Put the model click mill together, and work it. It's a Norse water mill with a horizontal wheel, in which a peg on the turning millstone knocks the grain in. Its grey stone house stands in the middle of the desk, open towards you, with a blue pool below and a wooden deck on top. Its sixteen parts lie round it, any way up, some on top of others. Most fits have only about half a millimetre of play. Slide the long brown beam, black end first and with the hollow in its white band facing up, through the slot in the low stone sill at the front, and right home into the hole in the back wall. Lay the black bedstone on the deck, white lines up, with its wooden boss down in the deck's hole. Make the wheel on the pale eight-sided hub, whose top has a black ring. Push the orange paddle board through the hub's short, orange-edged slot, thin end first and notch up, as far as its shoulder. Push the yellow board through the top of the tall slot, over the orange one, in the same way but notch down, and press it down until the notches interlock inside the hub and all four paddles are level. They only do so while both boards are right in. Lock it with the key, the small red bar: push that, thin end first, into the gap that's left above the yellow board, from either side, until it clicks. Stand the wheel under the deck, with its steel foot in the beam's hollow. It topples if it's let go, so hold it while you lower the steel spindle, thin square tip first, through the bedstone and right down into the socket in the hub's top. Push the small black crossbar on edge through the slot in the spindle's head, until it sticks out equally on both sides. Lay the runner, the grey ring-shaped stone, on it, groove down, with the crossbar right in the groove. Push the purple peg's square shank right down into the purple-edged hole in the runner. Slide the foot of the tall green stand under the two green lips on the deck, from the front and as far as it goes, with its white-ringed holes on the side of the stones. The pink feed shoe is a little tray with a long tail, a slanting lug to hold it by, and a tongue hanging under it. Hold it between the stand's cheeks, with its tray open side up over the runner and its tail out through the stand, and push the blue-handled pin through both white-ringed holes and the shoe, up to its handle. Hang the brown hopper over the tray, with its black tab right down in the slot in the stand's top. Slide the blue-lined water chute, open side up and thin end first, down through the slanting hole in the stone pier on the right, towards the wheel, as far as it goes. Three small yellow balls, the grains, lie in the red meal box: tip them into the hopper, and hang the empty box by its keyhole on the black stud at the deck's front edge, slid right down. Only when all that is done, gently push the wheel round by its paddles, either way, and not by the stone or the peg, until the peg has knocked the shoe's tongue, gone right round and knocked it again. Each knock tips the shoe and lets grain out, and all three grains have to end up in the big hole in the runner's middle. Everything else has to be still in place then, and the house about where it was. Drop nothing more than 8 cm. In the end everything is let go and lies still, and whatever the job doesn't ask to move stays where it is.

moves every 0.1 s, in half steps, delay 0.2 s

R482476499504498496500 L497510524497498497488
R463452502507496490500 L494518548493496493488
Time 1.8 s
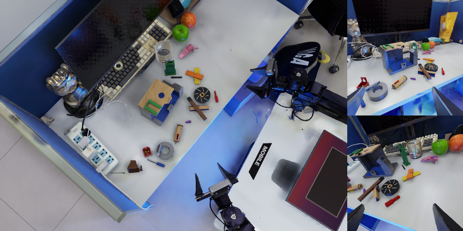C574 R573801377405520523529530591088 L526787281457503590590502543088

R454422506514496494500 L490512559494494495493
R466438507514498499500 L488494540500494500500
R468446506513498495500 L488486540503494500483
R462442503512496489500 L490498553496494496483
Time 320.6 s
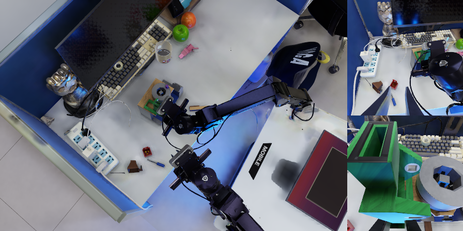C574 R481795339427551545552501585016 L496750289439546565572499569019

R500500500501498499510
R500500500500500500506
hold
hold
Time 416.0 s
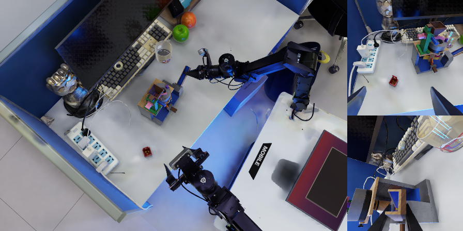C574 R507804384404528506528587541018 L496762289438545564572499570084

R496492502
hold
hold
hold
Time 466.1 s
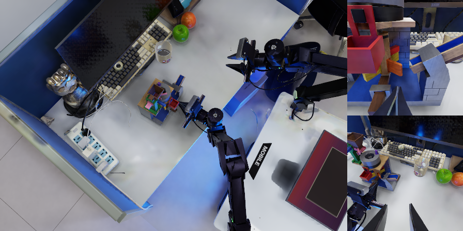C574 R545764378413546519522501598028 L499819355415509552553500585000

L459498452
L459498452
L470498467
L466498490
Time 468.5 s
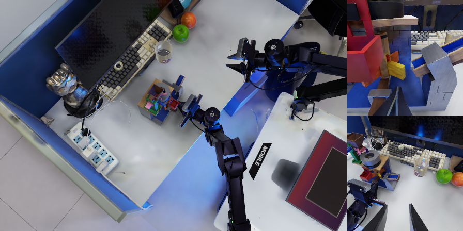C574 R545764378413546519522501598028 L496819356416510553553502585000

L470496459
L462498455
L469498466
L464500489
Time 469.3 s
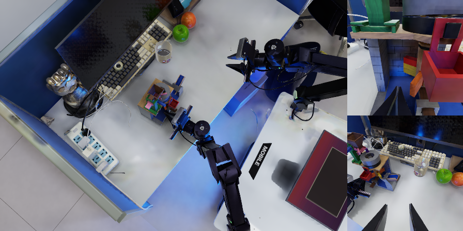C574 R545764378413546519522501598028 L484816344415507551551498586000

L513516533494502500500
L516516530
L517514529
L517512529496500499500
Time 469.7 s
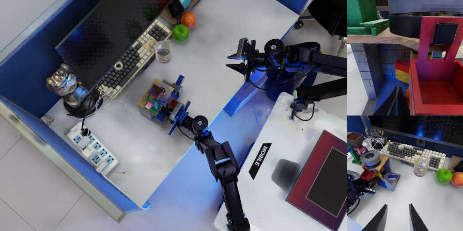C574 R545764378413546519522501598028 L483817349415507551552499586000

L517514529
L517514526
L517514526
L521514524
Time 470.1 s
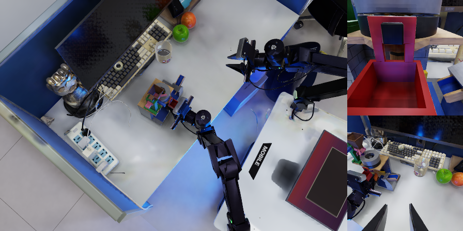C574 R545764378413546519522501598028 L487817355415507552552499586000

L522514523
L526512513
L530510503
L539512484
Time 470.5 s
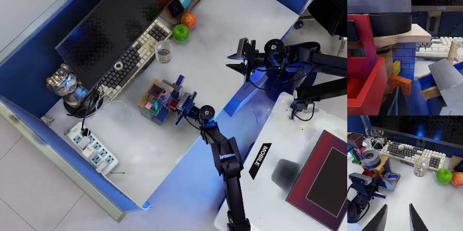C574 R545764378413546519522501598028 L491817359415507552552499585000

L545508471
L545484460500500494514
L543466455495502490511
L533466460495502490507
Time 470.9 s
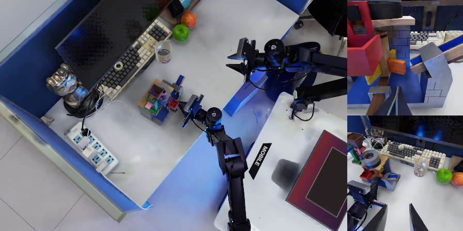C574 R545764378413546519522501598028 L499819356415510552553501585002

L521462457486506482524
L512452448478508474524
L505436459476510470528
L500446467473510467517
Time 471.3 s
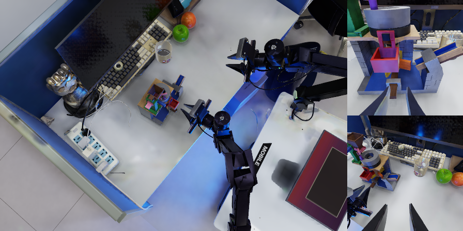C574 R545764378413546519522501598028 L505808347418519554555500584027

L492456485469512466509
L489452498470512467500
L482454514470512467500
L477456522469510466500
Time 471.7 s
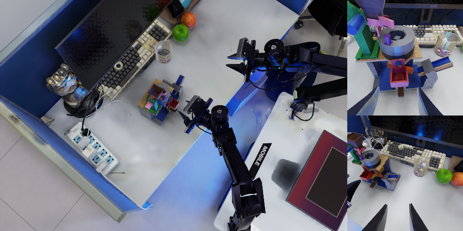C574 R545764378413546519522501598028 L504793344427541555560499580049

L470456533469510469500
L471460535466512469500
L487486518475508480500
L503516494483504490500
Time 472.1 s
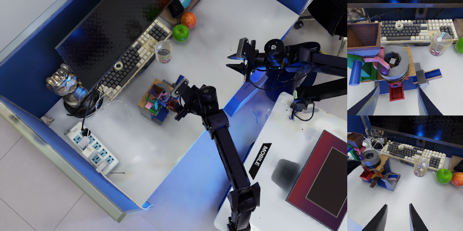C574 R545764378413546519522501598028 L497777351440560552564498576050

L507524493490502496500
L503512500
L501508501
L501506501
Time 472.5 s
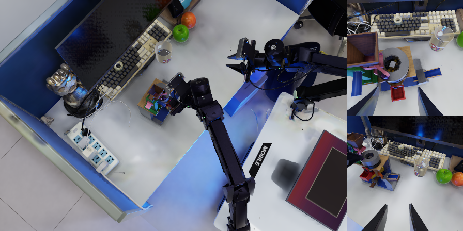C574 R545764378413546519522501598028 L496777352445568548566500575050

L500506500
L500504500
hold
hold
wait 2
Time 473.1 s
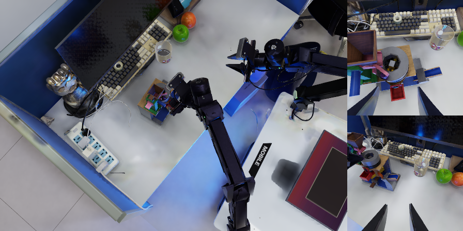C574 R545764378413546519522501598028 L496777352445568548566500575050

hold
hold
hold
hold
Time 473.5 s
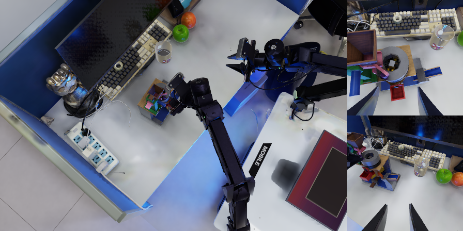C574 R545764378413546519522501598028 L496777352445568548566500575050

hold
hold
hold
hold
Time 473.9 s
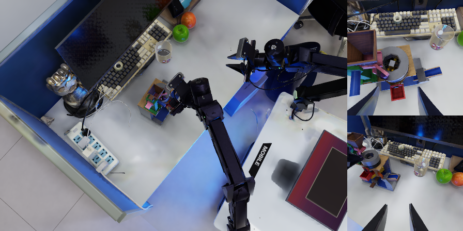C574 R545764378413546519522501598028 L496777352445568548566500575050

hold
hold
hold
hold
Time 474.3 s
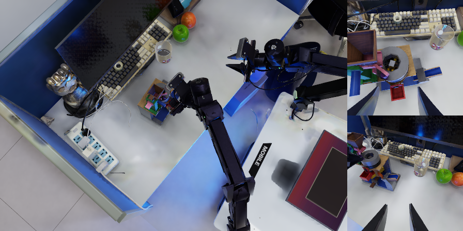C574 R545764378413546519522501598028 L496777352445568548566500575050

done
